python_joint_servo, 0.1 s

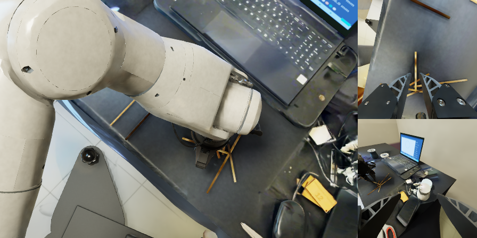R joints -132 -62 167 -130 18 50 76, 250 -417 250, 76 26 -60, 35 -94 3, 82. L joints -22 -88 50 -96 86 -38 15, 342 -20 35, 0 -4 -100, 100 1 0, 19. Camera 138 50 862, 27 1 -96, 32 -94 8
right.servo_j([-2.311, -1.086, 2.918, -2.269, 0.321, 0.869, 1.323])
right.gripper.move(0.082)
left.servo_j([-0.386, -1.539, 0.880, -1.675, 1.507, -0.666, 0.266])
left.gripper.move(0.019)

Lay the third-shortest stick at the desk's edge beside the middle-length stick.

left.servo_j([-0.364, -1.543, 0.891, -1.664, 1.520, -0.645, 0.259])
